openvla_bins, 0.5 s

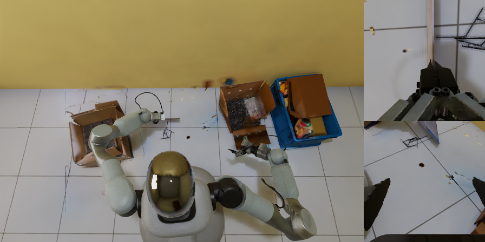R 326 145 1280, -70 -19 68, 51 -81 29, 92. L -168 -23 1546, 26 3 96, 0 100 -3, 2. Camera 1621, -1 -32 -95

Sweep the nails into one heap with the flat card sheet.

128 128 128 128 128 128 255 128 156 123 128 128 128 0
